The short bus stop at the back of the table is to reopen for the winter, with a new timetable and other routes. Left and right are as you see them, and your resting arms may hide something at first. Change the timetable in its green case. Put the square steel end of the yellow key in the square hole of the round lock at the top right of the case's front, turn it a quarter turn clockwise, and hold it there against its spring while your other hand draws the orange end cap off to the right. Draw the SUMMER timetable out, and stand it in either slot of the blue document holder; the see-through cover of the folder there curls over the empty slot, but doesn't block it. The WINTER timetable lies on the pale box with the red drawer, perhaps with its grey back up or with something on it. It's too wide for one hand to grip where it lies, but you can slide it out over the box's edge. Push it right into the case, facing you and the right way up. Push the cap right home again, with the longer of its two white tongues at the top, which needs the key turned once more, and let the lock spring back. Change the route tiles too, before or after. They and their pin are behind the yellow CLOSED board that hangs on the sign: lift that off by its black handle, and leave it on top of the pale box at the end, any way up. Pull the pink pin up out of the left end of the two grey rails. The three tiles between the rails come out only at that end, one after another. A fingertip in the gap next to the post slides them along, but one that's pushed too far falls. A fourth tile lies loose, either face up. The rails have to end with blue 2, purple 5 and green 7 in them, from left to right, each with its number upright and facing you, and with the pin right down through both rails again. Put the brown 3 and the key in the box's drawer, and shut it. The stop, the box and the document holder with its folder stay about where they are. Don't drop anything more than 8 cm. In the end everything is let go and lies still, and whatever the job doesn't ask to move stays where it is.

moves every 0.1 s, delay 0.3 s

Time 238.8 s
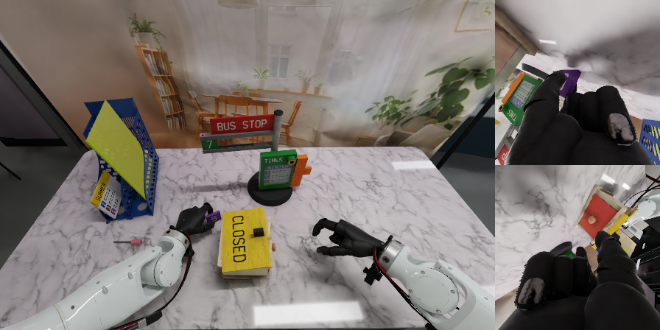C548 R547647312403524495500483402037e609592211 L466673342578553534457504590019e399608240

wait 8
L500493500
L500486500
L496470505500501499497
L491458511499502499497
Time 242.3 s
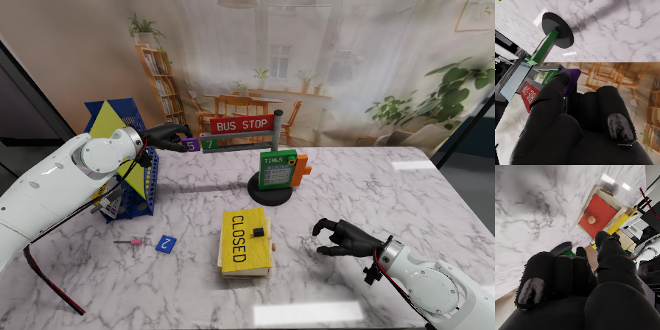C548 R547647312403524495500483402037e609592211 L452615373585552503492506600007e390586261

L506500500
L507500500
L507499500
L507500499
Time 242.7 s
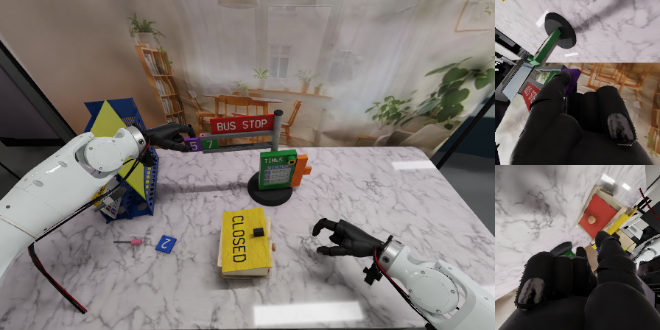C548 R547647312403524495500483402038e609592211 L454615373586552502493507600007e391586262

L506500499
L505500499
L504500499
L503500499
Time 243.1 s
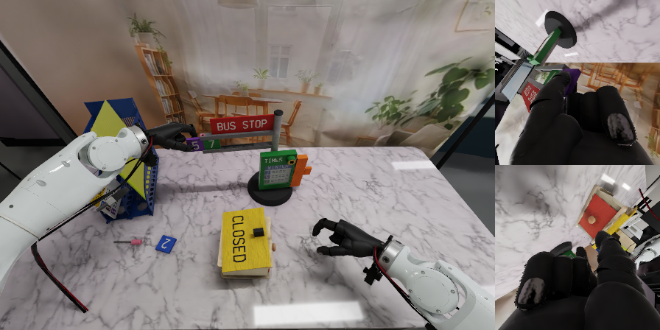C548 R547647312403524495500483402038e609592211 L456615373586552502493507599007e391586263

L502500499
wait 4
L505500500
L509500501
L514500502
L513500502
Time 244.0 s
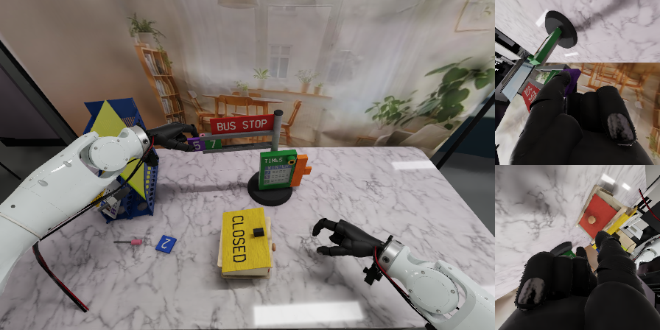C548 R547647312403524495500483402038e609592211 L457615373586552502493507600007e392587263

L511500502
L505500501
L504500501
L505500502
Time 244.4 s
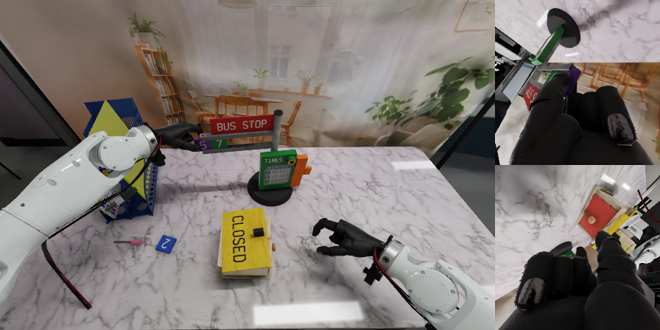C548 R547647312403524495500483402038e609592211 L462615374586552502494507600007e393587264

L507500502
L504500501
L503500501
L505500501
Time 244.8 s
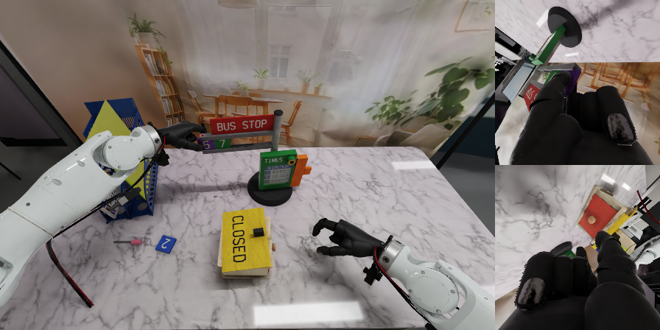C548 R547647312403524495500483402038e609592211 L464615374586552502494507600007e394588265

L504500501
hold
hold
hold
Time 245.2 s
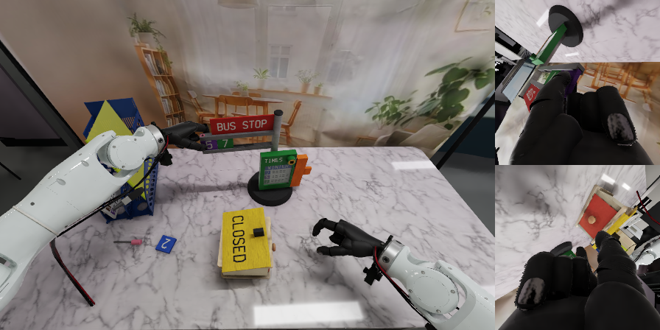C548 R547647312403524495500483402038e609592211 L466615374586552502494507600007e395588266

L499500501500499500519
L499500501500499500519
L499500501500500500511
L498500501
L498500501
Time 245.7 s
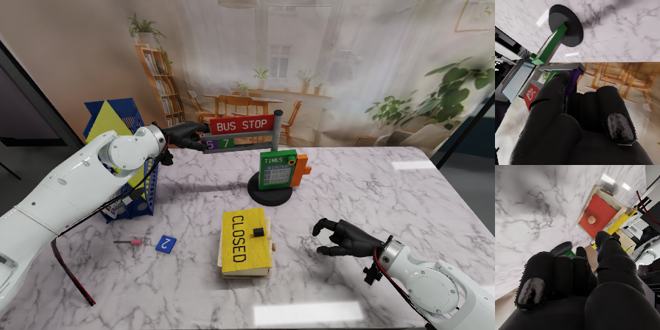C548 R547647312403524495500483402038e609592211 L467614374586552502494507600012e395588266

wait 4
L492500500
L486500499
L474501497
L466503495500500501500
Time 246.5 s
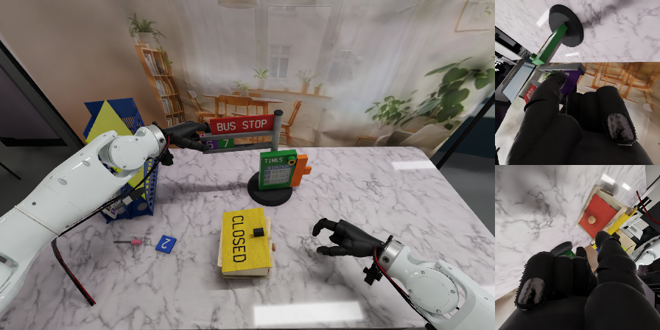C548 R547647312403524495500483402038e609592211 L467615374586552502494507600018e395588266

L466504495
L476512488501502507507
L484522479501504513507
L490522478501504512500
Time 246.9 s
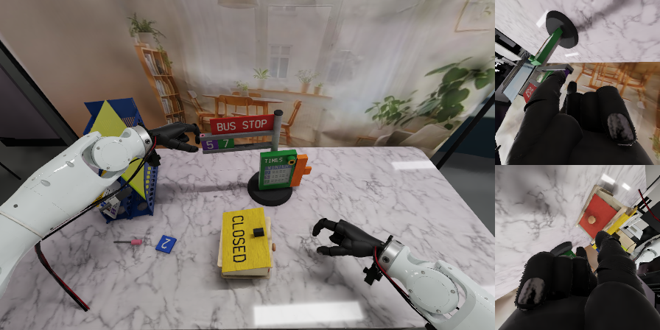C548 R547647312403524495500483402038e609592211 L457615373585552502494506600018e391586262

L491523477501504512507
L490525475501505513507
L492522478500504511500
L492522478501504512506
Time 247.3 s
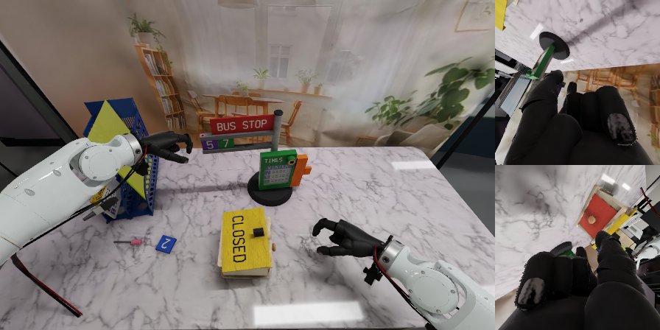C548 R547647312403524495500483402038e609592211 L450621366576565500497504600025e386584258

L492525476502505514506
L493523477501505511500
L493523477500504511507
L491524475501505513507
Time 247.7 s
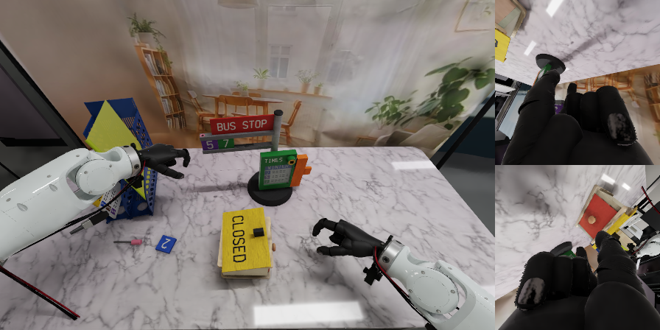C548 R547647312403524495500483402038e609592211 L446630358563577497502502600032e383582253

L493522477500505511500
L492523477500504512506
L491525475501504514506
L494522476501504511500
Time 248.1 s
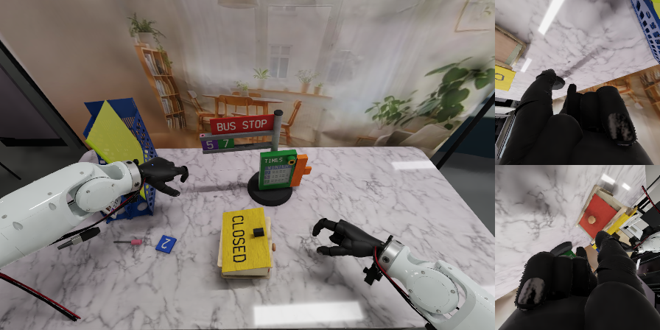C548 R547647312403524495500483402038e609592211 L443639349549587495509501600039e380579249

L493523476500505511507
L491525475501505513506
L493523477500504511500
L494523475500504511506
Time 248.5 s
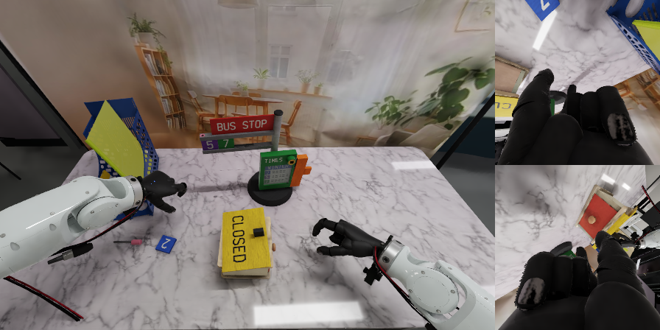C548 R547647312403524495500483402038e609592211 L439647341532594495514501599045e378578245

L492523476501505513506
L494523475500505511500
L495519480500503509506
L496516483500502508506
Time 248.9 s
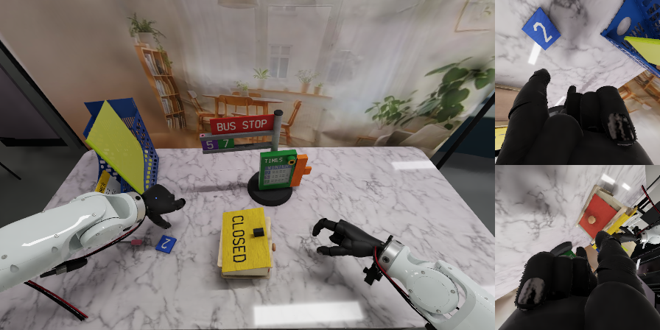C548 R547647312403524495500483402038e609592211 L435655333515599495519502598052e377577242

L498513485499503506500
L498511488499502504500
L498509490500502504500
L498508491500501504500
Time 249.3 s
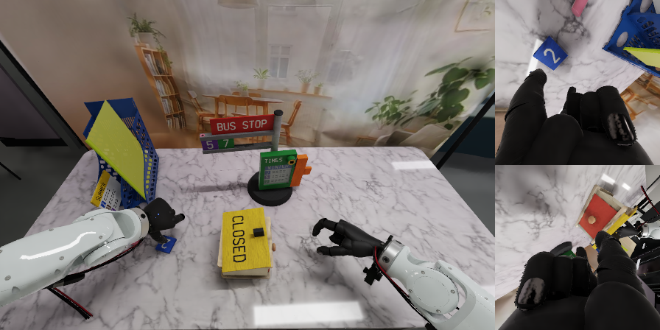C548 R547647312403524495500483402038e609592211 L433662327501600496523504597057e376577241

L500505494
L500504495500501501500
L500505494500502502500
L500507492500502503500
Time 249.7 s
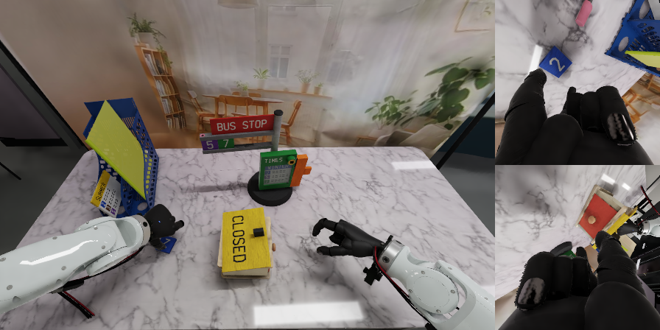C548 R547647312403524495500483402038e609592211 L432665324496600496524505597057e376577240

L500506493
L501504495
L501502497
L501501498
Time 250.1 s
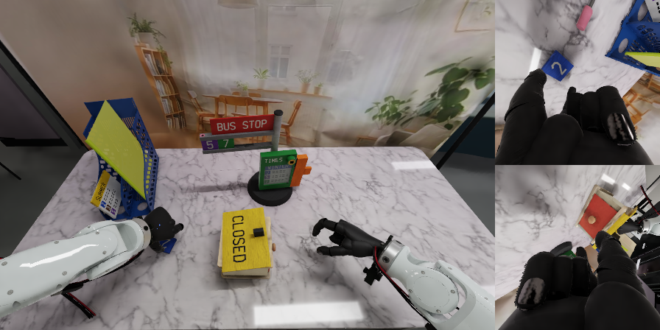C548 R547647312403524495500483402038e609592211 L431666322492600497526505597057e376577240

L501501498
hold
hold
hold
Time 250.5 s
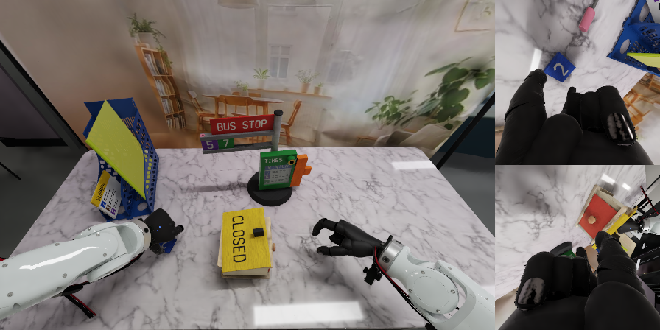C548 R547647312403524495500483402038e609592211 L431667321492600496526506596057e376578240

hold
L500504500
L500507500
L499512500
L499513500
L499512500
L499508500
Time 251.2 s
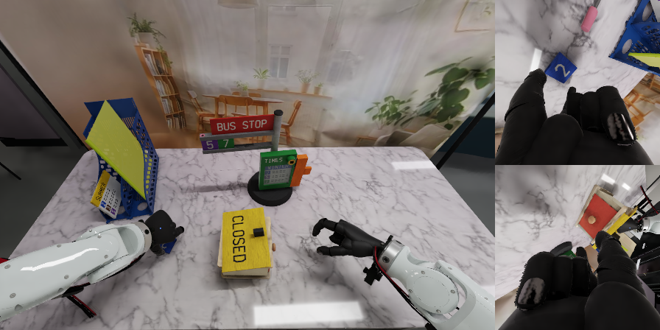C548 R547647312403524495500483402038e609592211 L431669321492600497526505596057e377578240

L499506500
L499507500500499501500
L500507500
L500505499499500500491
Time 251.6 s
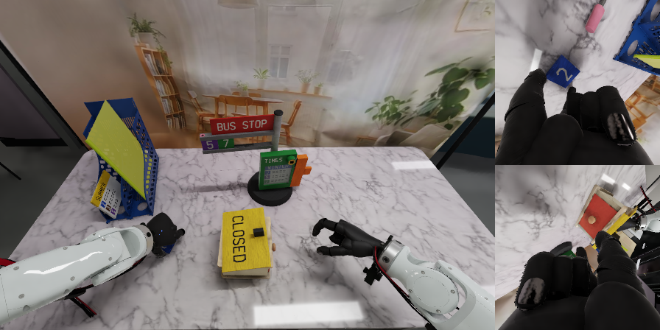C548 R547647312403524495500483402038e609592211 L431672321492600496526506596058e378580240

L499504500499500500491
L500504500500500500491
L501505500
L500504500
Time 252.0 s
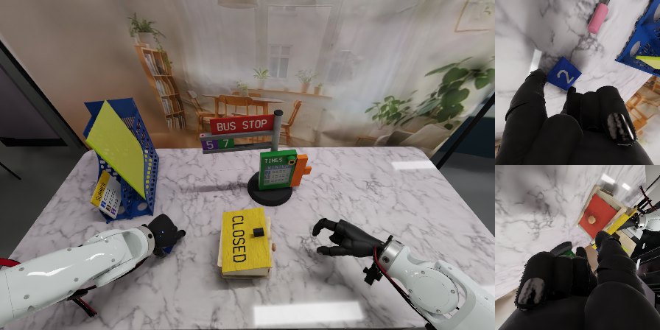C548 R547647312403524495500483402038e609592211 L431674321491600496526506597054e378581241

L499502500
L499502499499499500460
L499502499499499500460
L499502499499500500460
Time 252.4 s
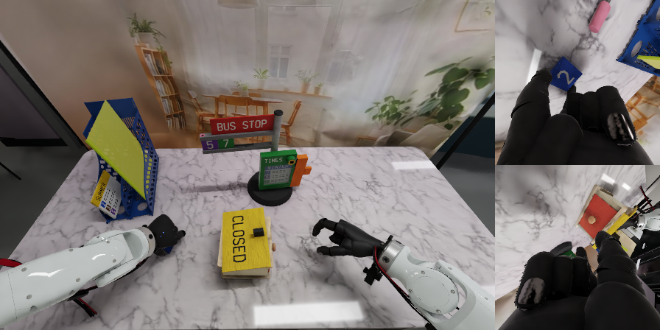C548 R547647312403524495500483402038e609592211 L431675322492600497526505596047e379582241

L499502499499500500460
L499501499499500500460
hold
hold
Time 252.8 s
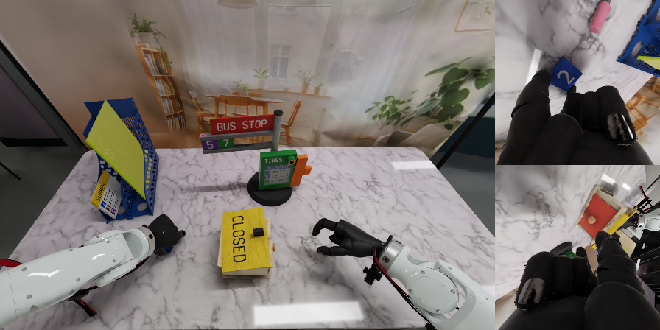C548 R547647312403524495500483402038e609592211 L431675322492600497526505597046e379582241

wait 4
L500495499
L500488499
L501477503501497497490
L503467508502494494490
L502473512501491491490
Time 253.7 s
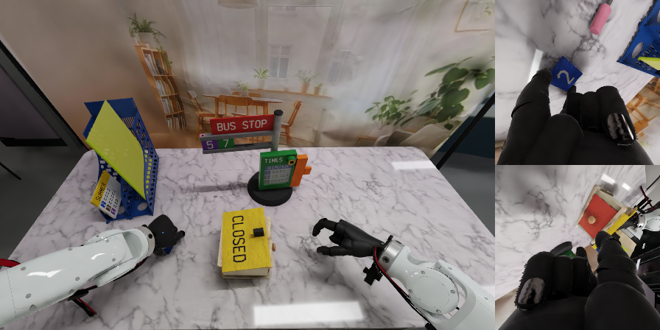C548 R547647312403524495500483402038e609592211 L430675320492600495525507596046e378581241

L503483513501488488490
L502488514501487487490
L502490512501487487490
L501490512501486487490
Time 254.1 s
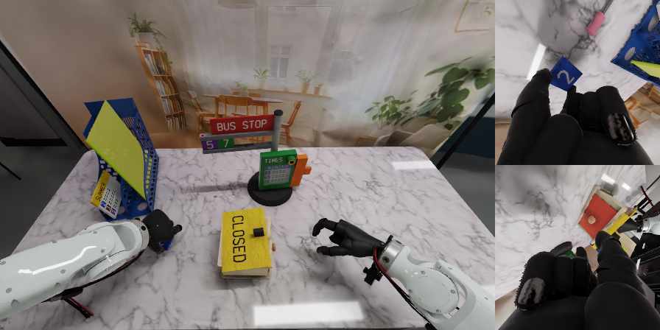C548 R547647312403524495500483402038e609592211 L431667321502600493516507598046e376578239

L501491511500486487490
L501491512500487487490
L501490512500487487490
L501491511500487488490
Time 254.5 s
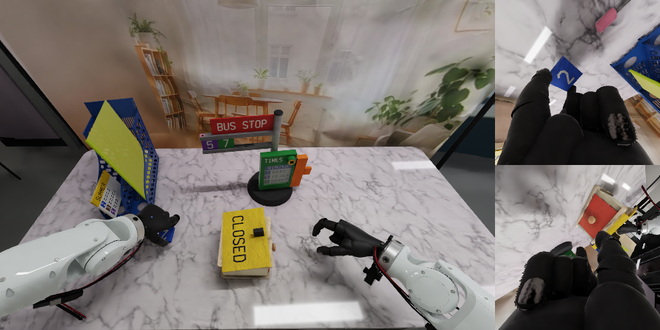C548 R547647312403524495500483402038e609592211 L432665325520598494500507600046e376577238

L501492511501488490490
L501493508501492493490
L502494506501495495490
L501495505502498498490
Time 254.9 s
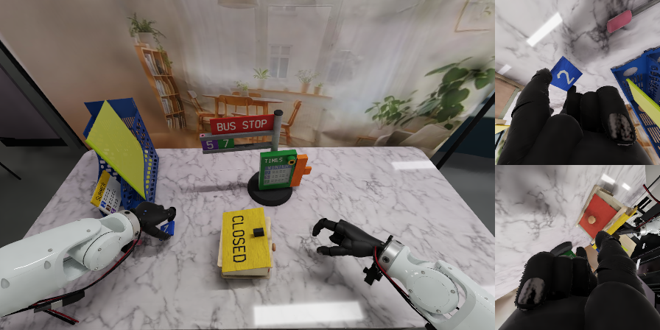C548 R547647312403524495500483402038e609592211 L432662328539592497483511598046e376578237

L500496504
L501496504
L501496503
L501496503
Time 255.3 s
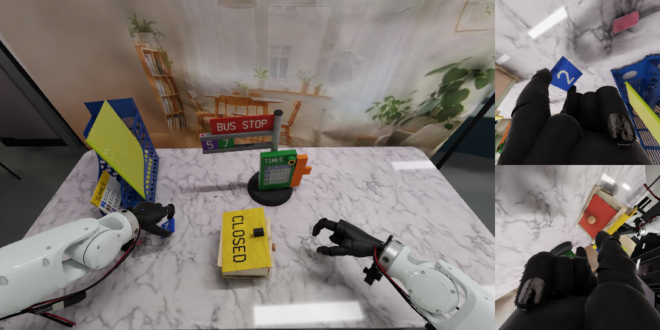C548 R547647312403524495500483402038e609592211 L432662329546589500476512596046e376578237

L501497503
L500498502
hold
hold
hold
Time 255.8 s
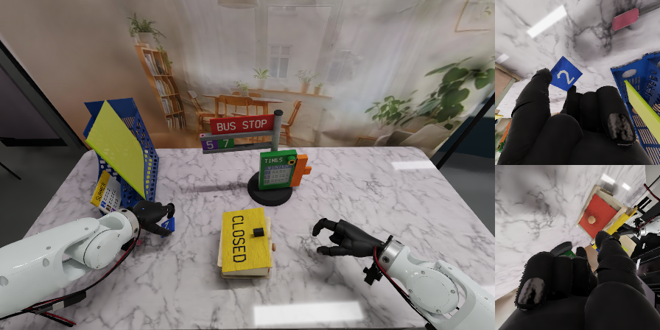C548 R547647312403524495500483402038e609592211 L433661330545589501476511596046e376578237

hold
L501499501500498498490
L501498501499496496490
L502496501499492493490
L503494503499489490490
L503494503499487488490
L503493504499486487490
L504493503499485487490
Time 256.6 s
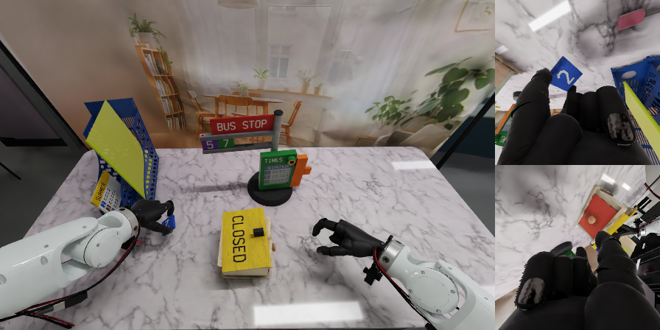C548 R547647312403524495500483402038e609592211 L433660331550586504470513595046e376578236

L504493503499485487490
L505493502499486487490
L504493503499486487490
L504493504499486487490
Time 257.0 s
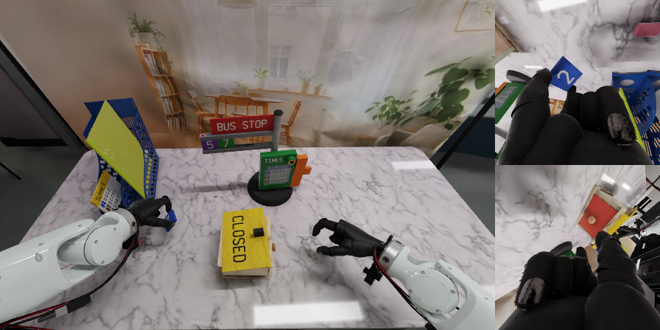C548 R547647312403524495500483402038e609592211 L434656333564575517453521586046e376580234

L505493504499486487490
L505492505499486486490
L505492505499486486490
L505491506499486486490
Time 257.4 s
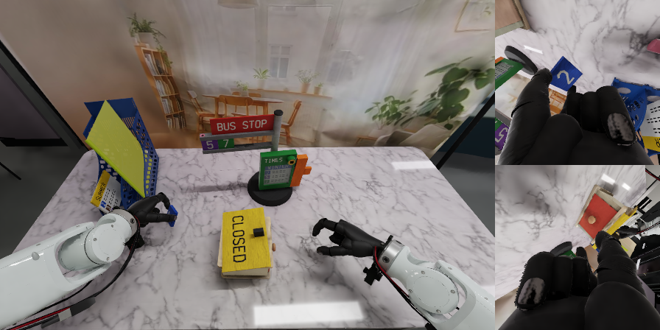C548 R547647312403524495500483402038e609592211 L436652335572562530442531575046e377582232

L506491506499486486490
L506490507499486486490
L506490508499486485490
L506490509500487485490
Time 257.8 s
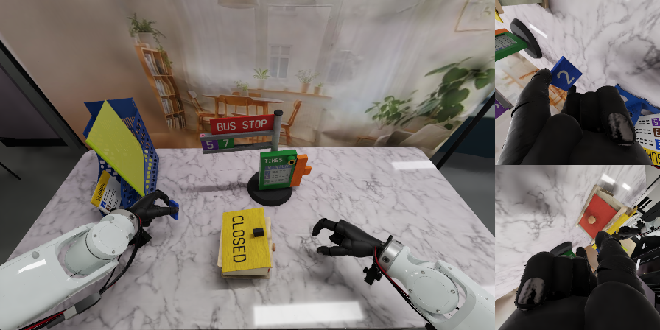C548 R547647312403524495500483402038e609592211 L437648338575548545435544562046e379586231

L506490509500487485490
L506489509499486485490
L506488510499486485490
L507488510500487485490
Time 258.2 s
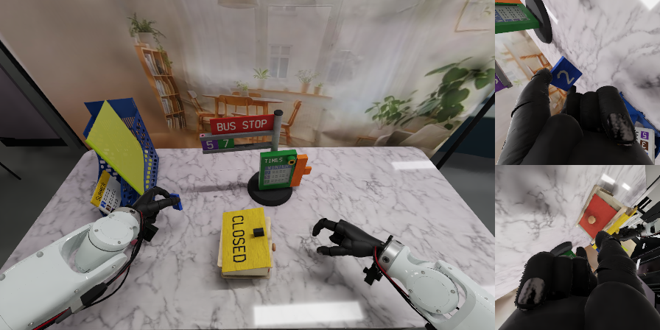C548 R547647312403524495500483402038e609592211 L439644342573533560435557549046e383593229

L507488510500487485490
L507489510499486485490
L507488511499486485490
L508488511499487484490
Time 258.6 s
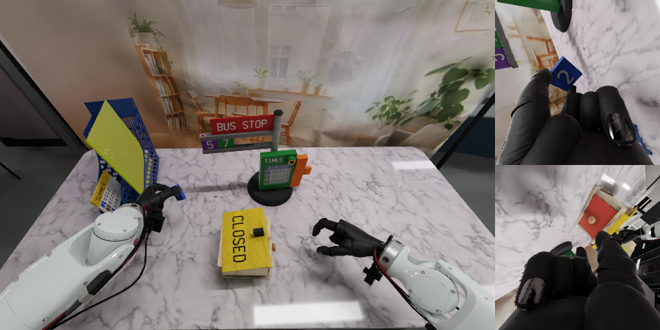C548 R547647312403524495500483402038e609592211 L441639346566518573439570537046e390601227

L507487511500487484490
L507486511500486485490
L507486511499486485490
L509486511499486485490
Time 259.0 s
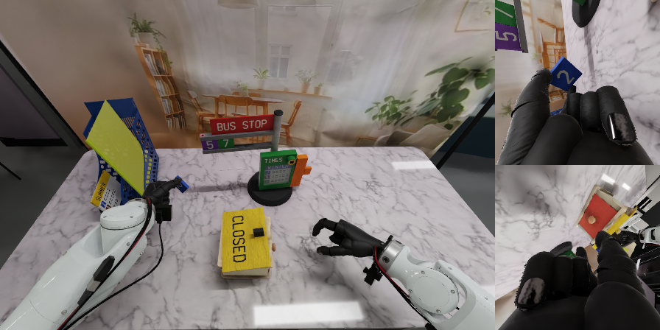C548 R547647312403524495500483402038e609592211 L443635349555508583448581526046e399609227

L508486512499486485490
L509487511499487484490
L507486511499486485490
L507486511499486485490
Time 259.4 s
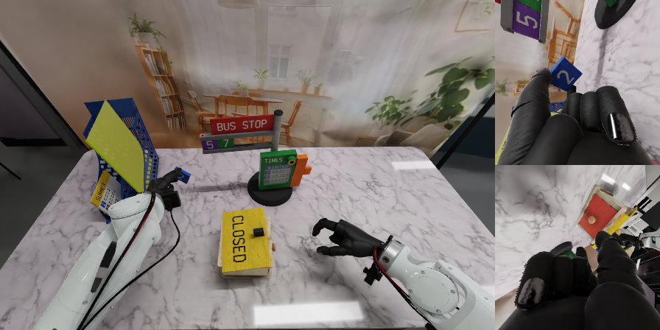C548 R547647312403524495500483402038e609592211 L445630354535499594462591515046e414618230

L509486512499486484490
L508487512498486485490
L509487512498486485490
L510483518499489487490
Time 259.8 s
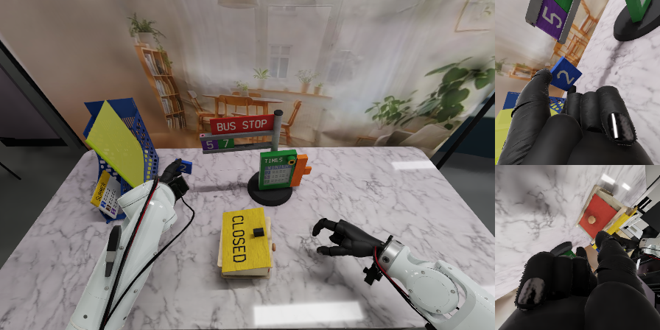C548 R547647312403524495500483402038e609592211 L447625358518495598476597509046e427622234

L513481523500491489490e543492527
L509485519500495494490e535492520
L509492511500499496490
L503496507
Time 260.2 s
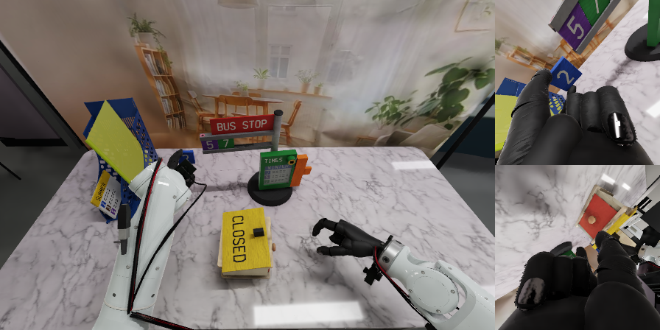C548 R547647312403524495500483402038e609592211 L449619364496496600495600504046e443622242

L503497506
L503497506e512496505
L502499503e511497503
L503500501
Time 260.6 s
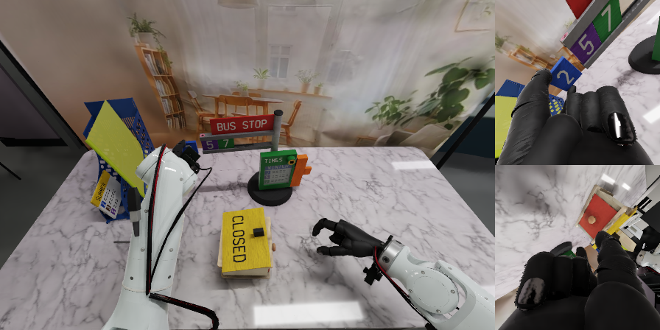C548 R547647312403524495500483402038e609592211 L452616368494496600499600504046e451620247

hold
hold
hold
hold
